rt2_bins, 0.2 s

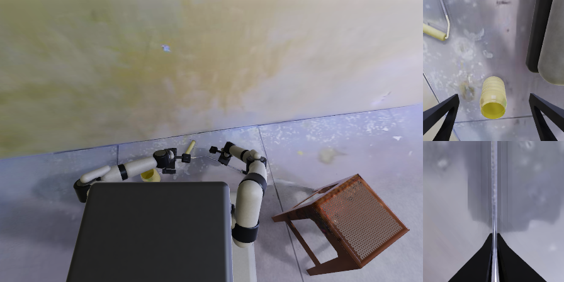R 419 -100 22, -8 19 -98, 89 -42 -16, 5. L 305 183 277, 2 0 -100, -100 -2 -2, 89. Camera -126 -40 1387, 46 1 -89, 0 -100 -1

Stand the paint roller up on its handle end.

0 127 131 151 129 129 128 255 128 128 128 128 128 128 3
